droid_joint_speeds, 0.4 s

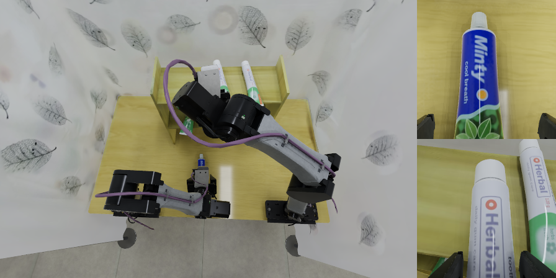R joints 66 107 132 -76 43 39, 274 24 410, 81 14 -57, 19 -98 2, 34. L joints -93 106 49 -39 -50 -99, 117 48 49, 77 3 -64, 6 -100 1, 64. Camera -74 -3 896, 40 4 -92, 4 -100 -2

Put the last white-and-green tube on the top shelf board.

[-0.31, 0.36, 0.27, 0.20, -0.16, -0.21, 1.00, 0.07, 0.21, -0.08, 0.22, -0.08, 0.05, 0.30]
